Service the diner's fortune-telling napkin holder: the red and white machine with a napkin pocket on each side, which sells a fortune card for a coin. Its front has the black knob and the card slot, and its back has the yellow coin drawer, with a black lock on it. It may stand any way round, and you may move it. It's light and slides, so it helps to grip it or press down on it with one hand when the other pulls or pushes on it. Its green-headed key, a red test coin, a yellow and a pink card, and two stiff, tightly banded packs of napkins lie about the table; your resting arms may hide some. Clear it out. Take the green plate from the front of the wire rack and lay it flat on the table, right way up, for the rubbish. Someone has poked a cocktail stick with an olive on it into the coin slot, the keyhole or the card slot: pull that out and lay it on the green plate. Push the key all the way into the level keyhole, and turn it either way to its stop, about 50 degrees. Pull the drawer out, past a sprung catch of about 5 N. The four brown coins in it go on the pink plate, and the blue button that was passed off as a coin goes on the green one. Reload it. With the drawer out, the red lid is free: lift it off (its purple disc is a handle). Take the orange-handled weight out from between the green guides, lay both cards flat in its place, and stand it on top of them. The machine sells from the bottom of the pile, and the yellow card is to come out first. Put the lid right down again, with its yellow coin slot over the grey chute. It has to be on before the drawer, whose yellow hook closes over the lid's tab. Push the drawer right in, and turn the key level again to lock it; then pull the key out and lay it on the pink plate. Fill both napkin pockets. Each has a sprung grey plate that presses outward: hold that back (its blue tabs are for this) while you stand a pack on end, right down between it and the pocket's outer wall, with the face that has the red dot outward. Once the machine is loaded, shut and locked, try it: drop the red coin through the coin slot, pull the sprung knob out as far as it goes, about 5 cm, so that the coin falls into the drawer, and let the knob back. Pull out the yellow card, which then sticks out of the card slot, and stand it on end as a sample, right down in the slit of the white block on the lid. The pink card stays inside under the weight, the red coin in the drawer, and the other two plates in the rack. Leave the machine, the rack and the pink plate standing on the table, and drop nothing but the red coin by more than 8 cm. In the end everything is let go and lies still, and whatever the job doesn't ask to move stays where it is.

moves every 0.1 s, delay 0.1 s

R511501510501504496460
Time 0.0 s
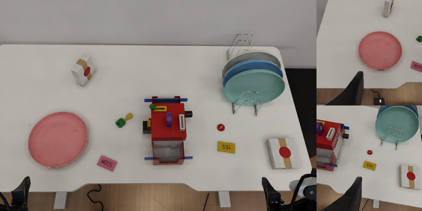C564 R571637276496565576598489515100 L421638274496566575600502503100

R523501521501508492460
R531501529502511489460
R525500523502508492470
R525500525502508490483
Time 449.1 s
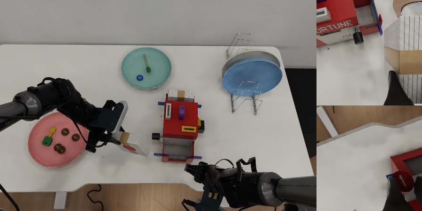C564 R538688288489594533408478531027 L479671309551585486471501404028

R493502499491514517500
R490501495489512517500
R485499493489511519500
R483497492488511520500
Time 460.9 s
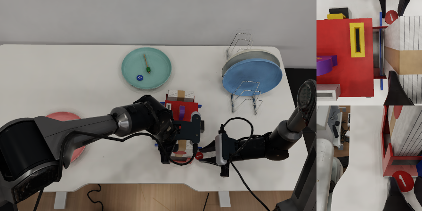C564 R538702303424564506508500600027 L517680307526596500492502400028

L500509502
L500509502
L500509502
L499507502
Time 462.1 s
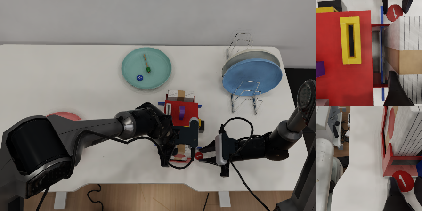C564 R538702303424564506508500600027 L517688307526596500492502400028

L499507503
L500508503
L499509502
L499509502
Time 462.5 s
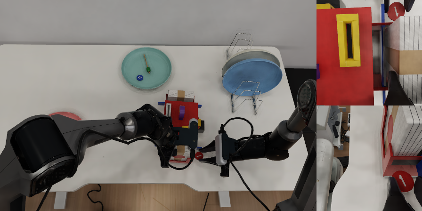C564 R538702303424564506508500600027 L517690307526596500492502400028

L499509502
L499507503
L499504503
L499503503
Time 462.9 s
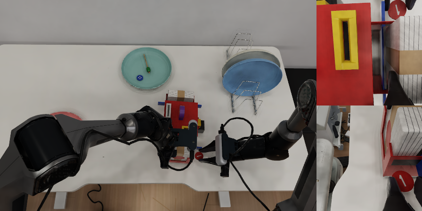C564 R538702303424564506508500600027 L517692307527596500492502400028

L499503503
L499503503
L500503502
L500503502
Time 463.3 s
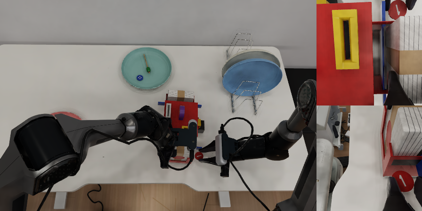C564 R538702303424564506508500600027 L517692307527596499493501400028

L500503502
L500502502
R500500495 L500502502500499501514
R500500490 L500502501500499501510
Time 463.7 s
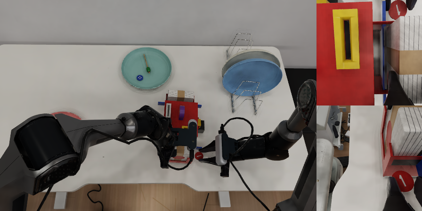C564 R538702303424564506508500600027 L517693307527596499493501400030

R511491487501502500500 L500501501500499500505
R522482486501504499500 L500498502
R527479487500505499500 L500497502
R521475488505502499500 L495479501
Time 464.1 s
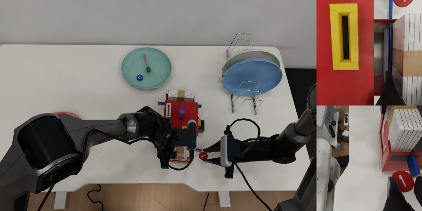C564 R544698302424564512512496599027 L517694307527596499494500400038

R513471488510500499500 L490460501
R504468490516497499500 L486451499503498500500
R498467493520495499500 L484453497505496500500
R494467495522494499500 L484466502510491499500
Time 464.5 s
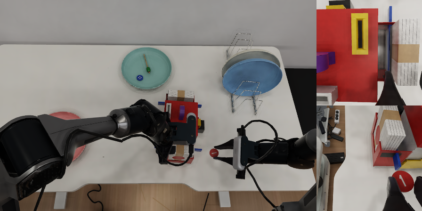C564 R548689302426564521512482598027 L515682309529596503496505400038

R493467496522494499500 L484476504513488499500
R494471497521495499500 L483489515515487496500
R495475499519495498500 L481497527516487493500
R496483499513497498500 L485500524512491494500
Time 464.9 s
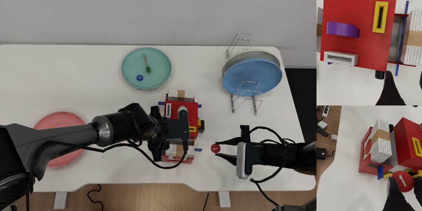C564 R546678303426558532503454589027 L509676314530592524510522403038

R496487500513497497500 L485502523510493490500
R496488502514496495500 L483503522511495485500
R496491504515494492500 L493496519509495480500
R496494505514493490500 L504488515507494478500
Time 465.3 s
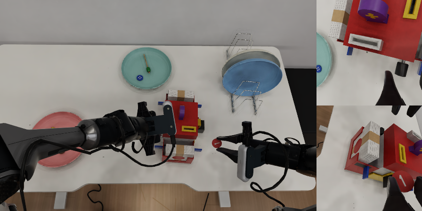C564 R546674305427557538497442581027 L504678321537586536520530407038

R498501507512493487500 L512480509505495476500
R501506511511494484500 L513478504502496474500
R504510516510494481500 L503486490498501475500
R505513518509495479500 L494494477495505477500
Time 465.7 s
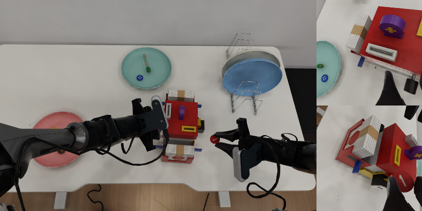C564 R546674308432561541481432570027 L506673324556571543532529410038

R504514520509495478500 L490505474492507478500
R504514520509495478500 L491511478490508479500
R502511521508495477500 L494519488488507479500
R501509521508495477500 L495527494486507480500
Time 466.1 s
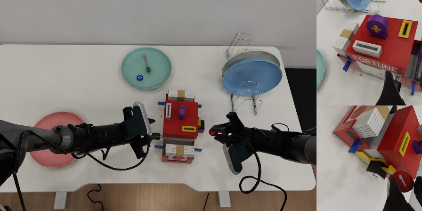C564 R546677315444571543460431560027 L503676318575558533532513406038

R499505519508495477500 L497519496490505486500
R498503518508495476500 L500508496495503493500
R496502512507494476500 L502499498499501497500
R495501508505494476500 L502498500
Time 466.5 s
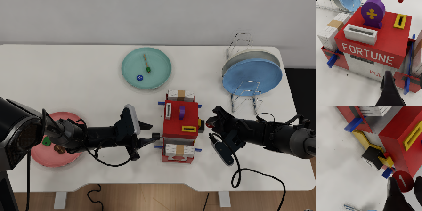C564 R545678322460578547438438549027 L502682317583550524529498404038

R497500504505492477500
R500498504506492477500
R500495504507491477500
R499492504507490477500
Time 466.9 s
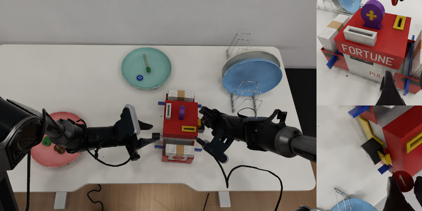C564 R542677325475582551419454536027 L502682317584549524529498404038

R491486496505491476500
R483483486502492475500
R489489486500497482500
R492492483500496483500
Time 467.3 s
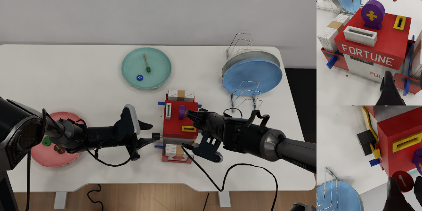C564 R536672324487583554408470525027 L502682317584549524529498404038

R492494482500495483500
R491494483500494485500
R495499492502492483500
R495505499504490481500
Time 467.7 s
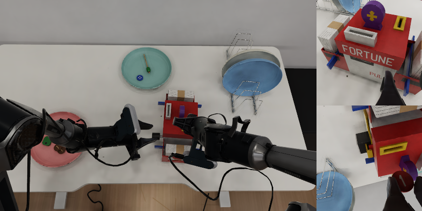C564 R531668319496583555403484517027 L502682317584549524529498404038

R498512502504491484500
R501513503503494488500
R504513503502497492500
R506512502501498494500
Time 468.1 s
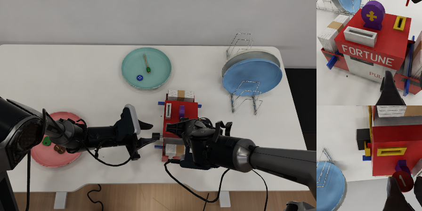C564 R529670319500581558401494508027 L502682317584549524529498404038

R506513501501499495500
R507514499500500496500
R507516498499500496500
R507514498499500496500
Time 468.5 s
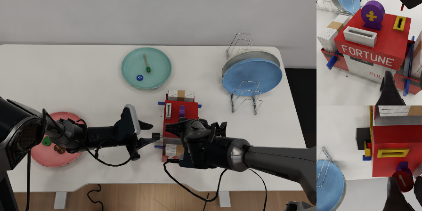C564 R529672320501580559400495508027 L502682317584549524529498404038

R507511497499499496500
R508508497499499496500
R508508497499499496500
R507507498499499496500
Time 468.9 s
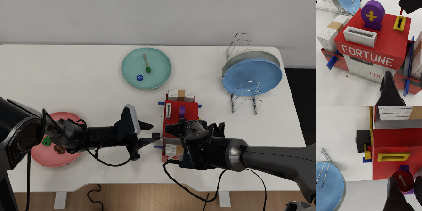C564 R529673320501580559400495508027 L502682317584549524529498404038

R507507498499500496500
R506506498499500496500
R505504499
R504502500
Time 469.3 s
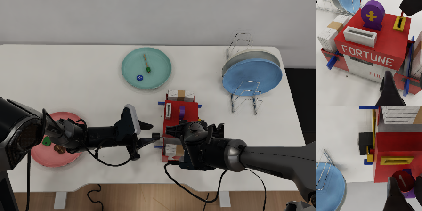C564 R529675320502581559400497508027 L502682317584549524529498404038

R503500500
R502500500
hold
hold
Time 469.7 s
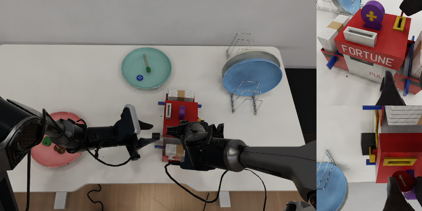C564 R530675320504581559400499508027 L502682317584549524529498404038

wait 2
R499501499
R498503499
R498505499
R498506499
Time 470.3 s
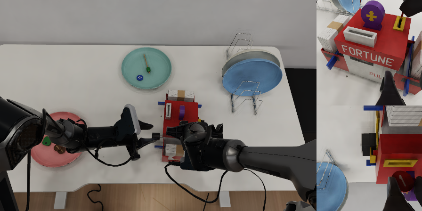C564 R530676320504581558400500508027 L502682317584549524529498404038

R498506499
R497506499
R497504500
R497502500
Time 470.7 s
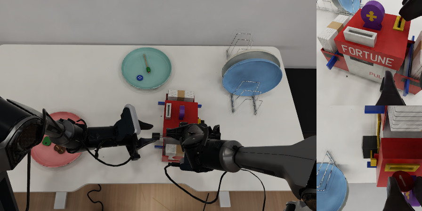C564 R530677320505581559400501508027 L502682317584549524529498404038

R497501499
R497501499
R497501499
R497501499
R497500499
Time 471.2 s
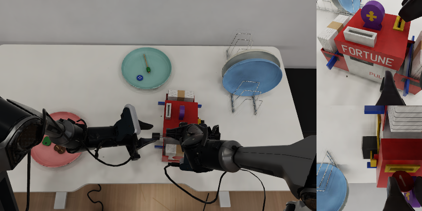C564 R530678320505581559400500508027 L502682317584549524529498404038

R498500500
hold
hold
hold
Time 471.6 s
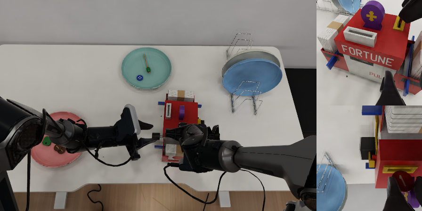C564 R530678319504581559400500508027 L502682317584549524529498404038

hold
R501501501
R501501502
R501503502
R501504501
R501505501
R502505501
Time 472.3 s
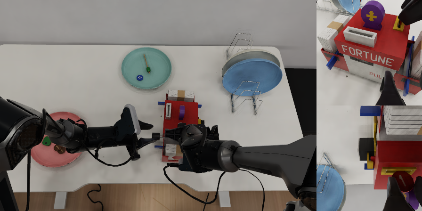C564 R529679320504581559400499507027 L502682317584549524529498404038

R502505500
R502505500
R502504500
R502502500
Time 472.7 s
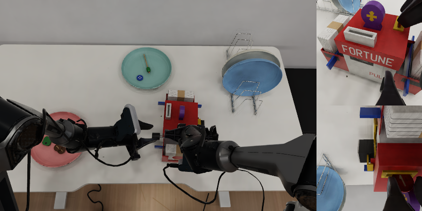C564 R529680320504581559400499507027 L502682317584549524529498404038

R502501501
R502501500
R502501500
R502501500
R502501501
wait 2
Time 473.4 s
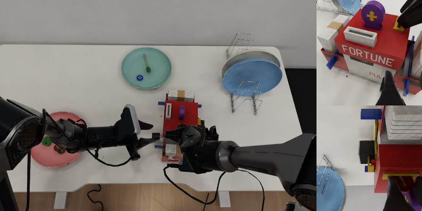C564 R530680320504581559400499507026 L502682317584549524529498404038

hold
hold
R500500500500500500514
R500500500500500500512
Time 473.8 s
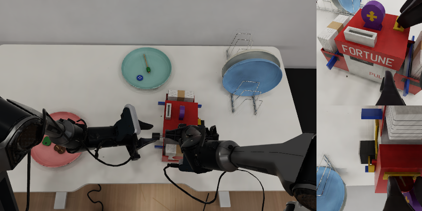C564 R530680320504581559400499507032 L502682317584549524529498404038

R500500500500500500506
hold
hold
hold
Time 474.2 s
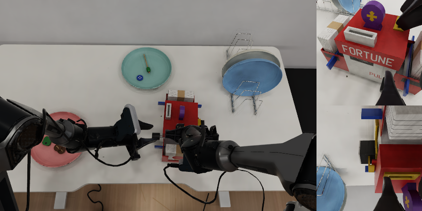C564 R530680320504581559400499507038 L502682317584549524529498404038

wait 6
R499485495 L497506503501506502500
R498471490 L493512505501512503500
R499470491 L492512504501512504500
R495468498499500501500 L489515505500514505500
R493469505 L488517506501516506500
